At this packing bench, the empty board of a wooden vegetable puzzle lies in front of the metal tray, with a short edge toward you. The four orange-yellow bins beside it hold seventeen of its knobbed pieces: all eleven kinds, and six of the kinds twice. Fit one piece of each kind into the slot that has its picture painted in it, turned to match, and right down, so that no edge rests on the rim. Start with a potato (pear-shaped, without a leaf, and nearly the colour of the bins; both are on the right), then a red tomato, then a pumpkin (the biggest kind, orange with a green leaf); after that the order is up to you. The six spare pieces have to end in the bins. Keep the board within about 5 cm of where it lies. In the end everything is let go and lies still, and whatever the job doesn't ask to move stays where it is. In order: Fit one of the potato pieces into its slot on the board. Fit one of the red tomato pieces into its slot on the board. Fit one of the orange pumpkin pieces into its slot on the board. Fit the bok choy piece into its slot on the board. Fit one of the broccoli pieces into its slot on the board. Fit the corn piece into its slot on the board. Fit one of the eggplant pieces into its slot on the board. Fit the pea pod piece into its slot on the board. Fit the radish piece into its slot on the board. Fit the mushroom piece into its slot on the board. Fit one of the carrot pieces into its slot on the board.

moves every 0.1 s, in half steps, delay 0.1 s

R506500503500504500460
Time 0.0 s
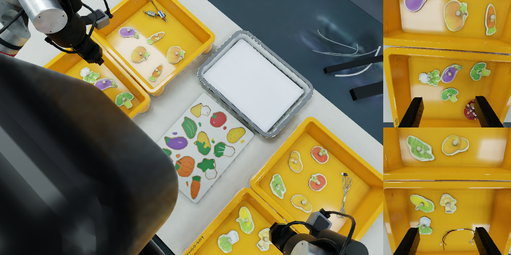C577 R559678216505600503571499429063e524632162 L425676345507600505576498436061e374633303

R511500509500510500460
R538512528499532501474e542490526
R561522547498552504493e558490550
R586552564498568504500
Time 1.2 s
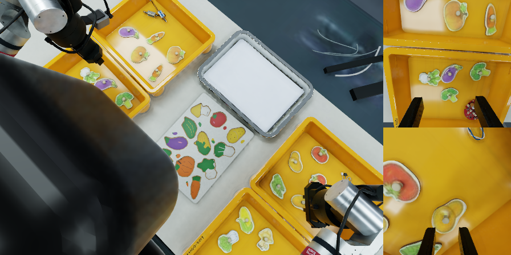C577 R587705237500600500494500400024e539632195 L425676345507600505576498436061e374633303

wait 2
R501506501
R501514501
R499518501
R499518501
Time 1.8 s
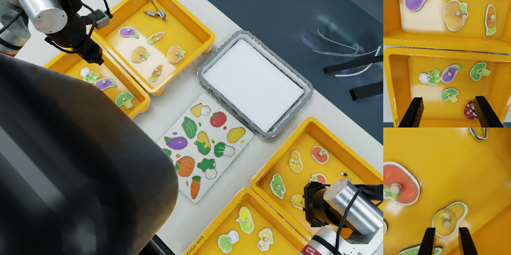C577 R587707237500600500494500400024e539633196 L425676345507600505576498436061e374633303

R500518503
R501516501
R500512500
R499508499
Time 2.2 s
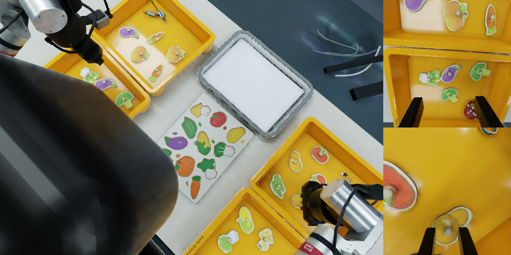C577 R587711237500600500494500400024e538633197 L425676345507600505576498436061e374633303

R500504500503500500476
R500502500503500500476
R499500499500500500490
R499500499500500500491
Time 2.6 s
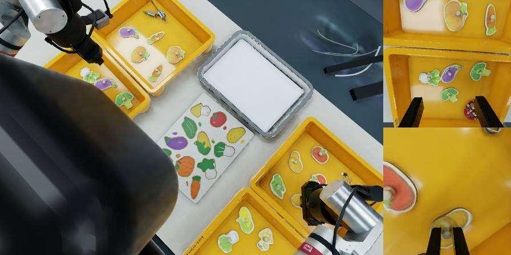C577 R587711237500600501494501400010e538633197 L425676345507600505576498436061e374633303

R499500499500500500491
R499500499500500500491
hold
hold
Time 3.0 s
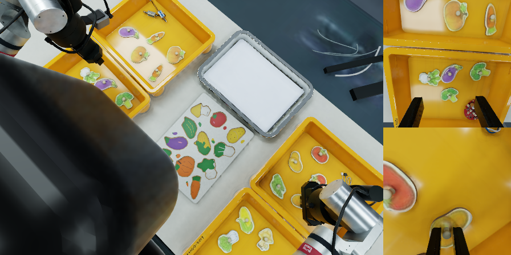C577 R587711237501600501494501400010e538633197 L425676345507600505576498436061e374633303

R500496500
R500492500
R501486501
R503482500
R503480500
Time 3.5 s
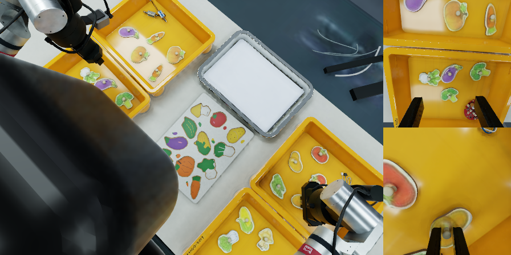C577 R587710237500600501494501400010e538633196 L425676345507600505576498436061e374633303

R501480501
R501488501
R501496501
hold
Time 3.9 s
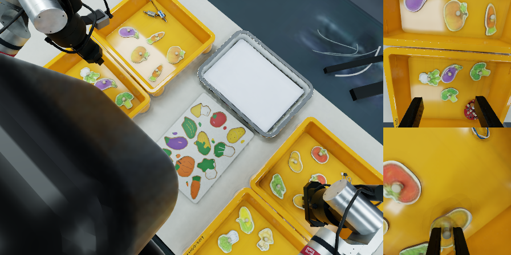C577 R587707237500600501494501400010e539633195 L425676345507600505576498436061e374633303

hold
R496484504500496500491
R493470510500494500491
R475448532500480497491
R455434551499468496491
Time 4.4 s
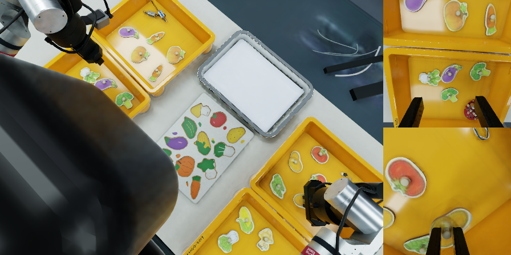C577 R585702239500600500499500400010e539633195 L425676345507600505576498436061e374633303

R433446575499454496491
R419462591500444494491
R411482601500440494491e503498535
R413494600502438493491e503494544
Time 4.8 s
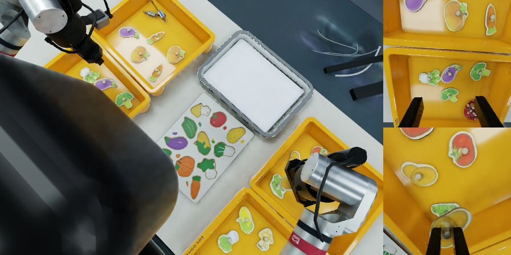C577 R571693255503600500533499406010e537634199 L425676345507600505576498436061e374633303

R413506597502438493491
R411510601502438493491
R411518601502440493491
R411522598503440494491
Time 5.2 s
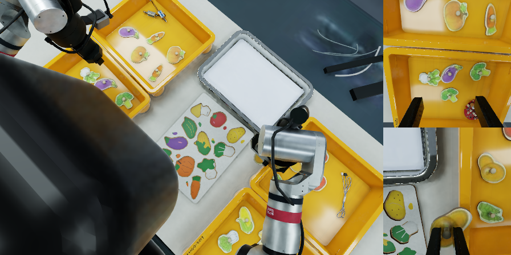C577 R552694275507600504571497430010e536633209 L425676345507600505576498436061e374633303

R424526583502450496491e482492562
R437526571502458496491e482492553
R464526543503474497491
R480524525501488499491
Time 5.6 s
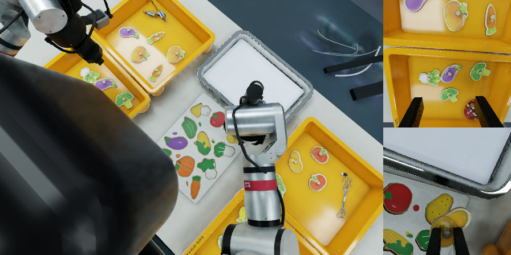C577 R538699291508599508590496457010e531633221 L425676345507600505576498436061e374633303

R496518507
R496508504
R501504501
hold
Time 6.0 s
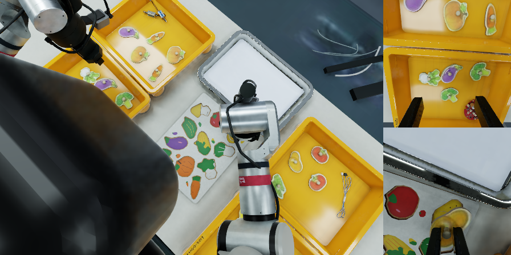C577 R536702293508599508592496460010e530633223 L425676345507600505576498436061e374633303

hold
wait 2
R500506500
R500514500
R500518500
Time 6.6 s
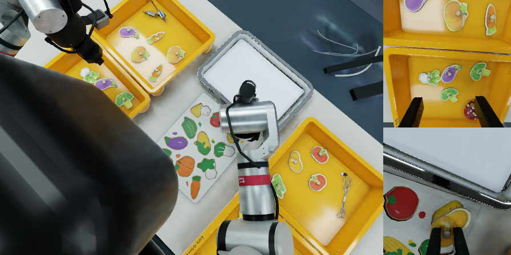C577 R536703293509599509592496461010e529633223 L425676345507600505576498436061e374633303

R501520499501498499491
R501514499
R499514496
R500516500
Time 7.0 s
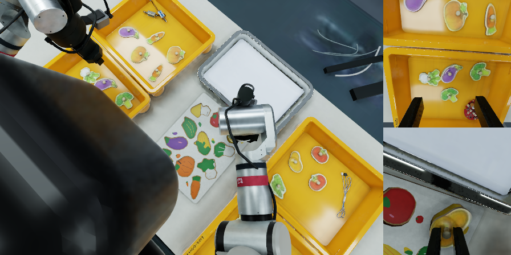C577 R536707293509599510592495461010e529634223 L425676345507600505576498436061e374633303

R499516499
R499510499
R497506497
R496504496
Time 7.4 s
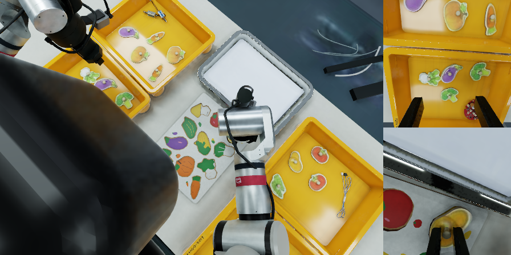C577 R536709293509599509592495461010e528634223 L425676345507600505576498436061e374633303

R496502496499500501491
R497502497497502503491
R499502499494502506491
R500502500493500507491
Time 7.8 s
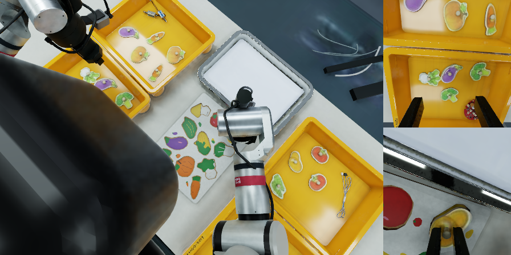C577 R535710292508599508592496461010e527634224 L425676345507600505576498436061e374633303

R499502499493500507491
R499504499494500508491
R500504500494500508491e507484521
R501502501493500507491e505482523
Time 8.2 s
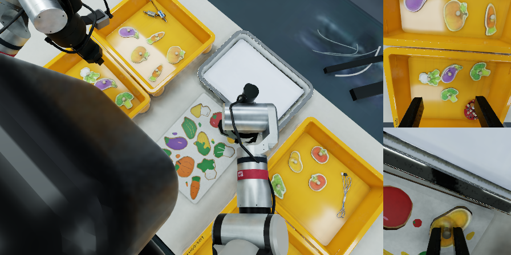C577 R535711292502600503592499462010e527632227 L425676345507600505576498436061e374633303

hold
hold
hold
hold
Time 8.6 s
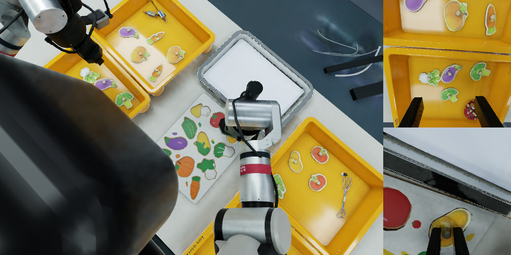C577 R535711292500600500592500462010e528631230 L425676345507600505576498436061e374633303

R497500500500502500514
R497502500500502500514
R503486497500500500510
R507470496
R533444482503512500500
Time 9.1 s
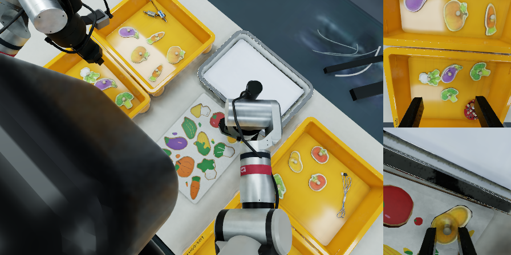C577 R535709291500600500592500461022e529630228 L425676345507600505576498436061e374633303

R555430467504520499500
R589438448504530496500
R605450436507538496500
R618474427506542494500
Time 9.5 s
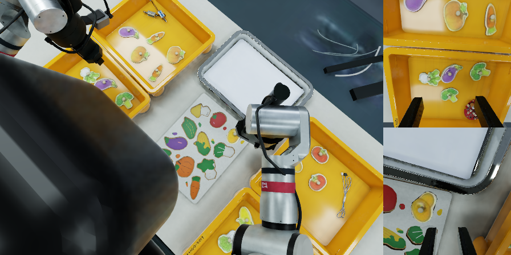C577 R549696284502600503584500446022e537629219 L425676345507600505576498436061e374633303

R619494425506542494500
R619510425506542494500
R621518424504542493500
R618528424503542494500
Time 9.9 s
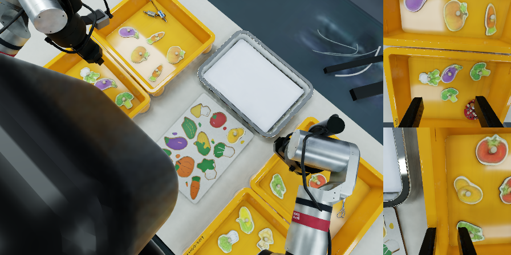C577 R574695269508599507564500424022e544626206 L425676345507600505576498436061e374633303

R618536424503542494500
R599536436503536494500
R580534448502530496500
R547522471502518496500
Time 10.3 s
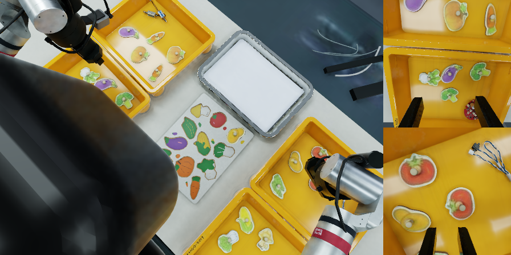C577 R596702255513599506541500409022e546624203 L425676345507600505576498436061e374633303

R523514486500508497500
R509508497
hold
hold
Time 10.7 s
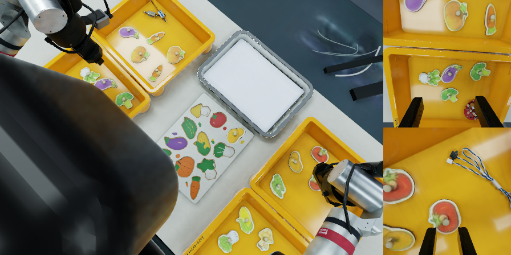C577 R600705252515599505536500407022e546624205 L425676345507600505576498436061e374633303

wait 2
R500508500
R499514501
R499518501
R501518501
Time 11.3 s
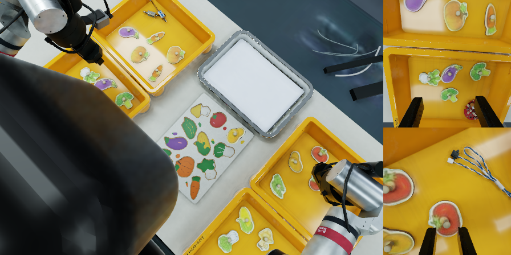C577 R601707252515599506536500407022e546624206 L425676345507600505576498436061e374633303

R500516500
R500514500
R500512500
R500508500
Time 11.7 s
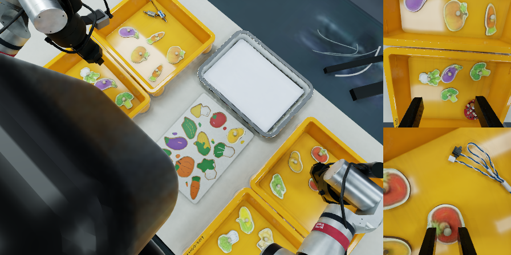C577 R601710252515599506536500407022e545624209 L425676345507600505576498436061e374633303

R500504500501500501478
R500502500501500501478
R500500500500500500491
R499500501500500500491
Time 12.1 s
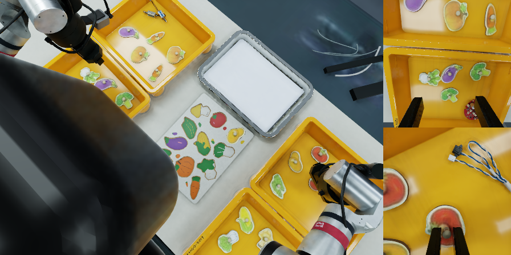C577 R601711252515599506536500407010e545624210 L425676345507600505576498436061e374633303

R499500501500500500491
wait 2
R499496499
R499492499
R501486499
R501484499
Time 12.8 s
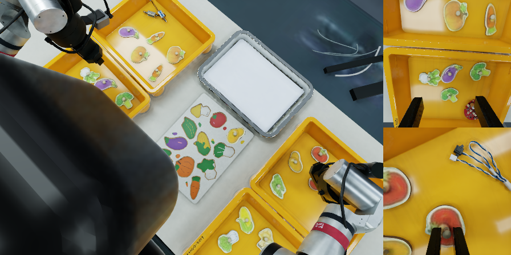C577 R600710252515599506536500407010e545624209 L425676345507600505576498436061e374633303

R503482497
R501482499
R503488500
R503496500
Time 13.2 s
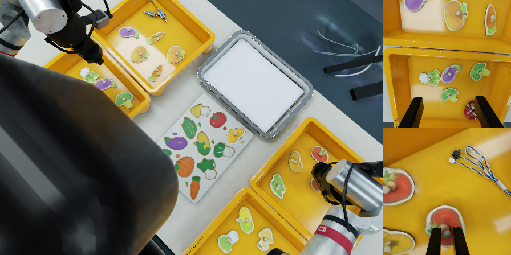C577 R600707252515599506536500407010e546624206 L425676345507600505576498436061e374633303

hold
hold
hold
R496482504 L501500501500498500461
R490468507 L503500503500496500461
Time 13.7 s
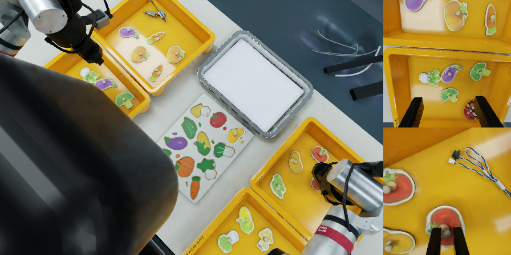C577 R600706252515599506536500407010e546624206 L425676345507600505577498436055e374632303

R463448525 L512500510499484501474e498482527
R438436540503500497491 L524500516499474501493e503478538
R412448561504496496491 L536498529500462503500
R396466568503496497491 L549500537497448503500
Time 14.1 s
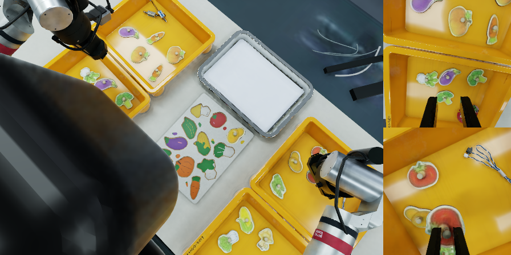C577 R591695259516598507535501406010e545625202 L428676348505600505586498449025e376630308

R382486576504496499491 L560512542496438501500e564500553
R385498576506498497491 L561522547497434503500e568498548
R382506576504498499491 L562544548497434503500
R383504578504496499491 L567562547494434500500
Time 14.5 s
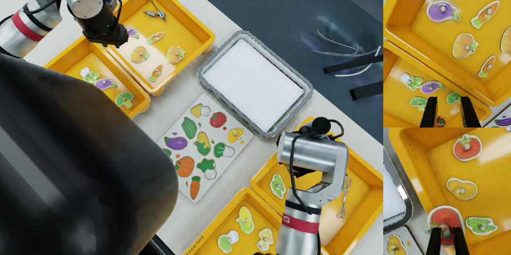C577 R568692274517598510535503407010e539631206 L440680357501600504600499494025e389631317

R382508579506496497491 L559576535493442498500e572506520
R382514579506498497491 L552580531494450500500e562498518
R382520576504496499491 L531578523497466503500
R385524576503496497491 L525570515497478500500
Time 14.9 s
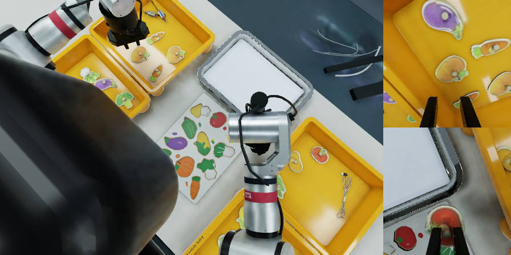C577 R544695290519597514537506407010e529636217 L450695365500600501594500534025e403633320

R399526568503498497491 L513550505497488500500
R412524559504498499491 L506532500
R445522535 L503516500
R470520518e498488521 L501506499
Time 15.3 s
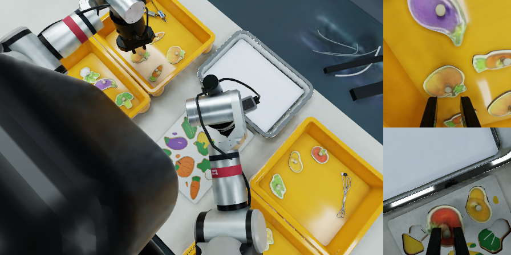C577 R524700303520597516538508408010e519637228 L453705366500600500591500541025e409634320

R493514507e514486512
R500508503
R501504501
hold
